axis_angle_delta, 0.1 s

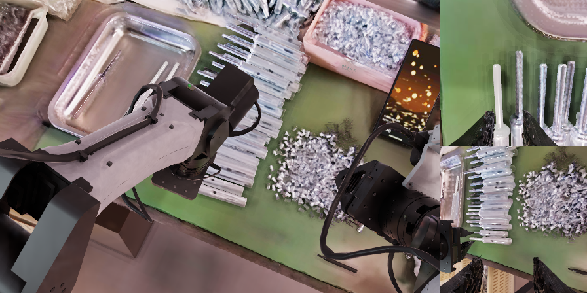R 348 -81 189, 40 56 -73, 8 -81 -58, 40. L 319 155 41, 6 22 -97, 99 9 8, 23. Camera 74 -32 813, 36 18 -91, 44 -90 0

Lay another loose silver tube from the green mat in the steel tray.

right position: 0.0 0.0 0.0; rotation: -0.28 -0.93 -0.23 0.1; gripper: 4.0
left position: -1.0 0.6 -1.4; rotation: 0.40 0.62 0.67 5.5; gripper: 2.3
